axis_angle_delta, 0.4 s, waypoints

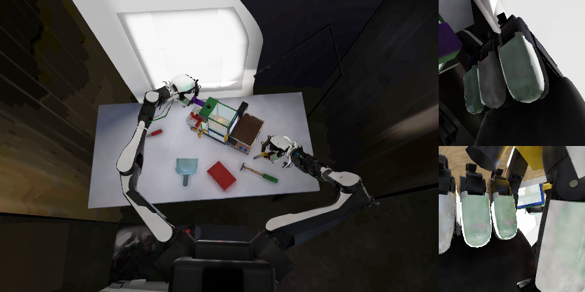R 373 -211 100, -24 91 -33, -97 -24 4, 19, tips 45 99 72, 49 54 77, 24 79 11, 36 79 -5, 51 78 -21. L 607 143 244, -15 -59 -80, 86 -48 19, 28, tips 21 -102 67, 22 -46 71, 16 -78 7, 32 -76 -5, 50 -74 -17. Camera 6 18 1191, 35 0 -94, 1 -100 1

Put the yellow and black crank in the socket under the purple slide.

right position: -0.1 3.1 6.1; rotation: -0.47 -0.69 0.55 7.4; gripper: 0.0
left position: 0.1 0.6 -0.5; rotation: 0.82 0.11 0.56 1.6; gripper: 0.0
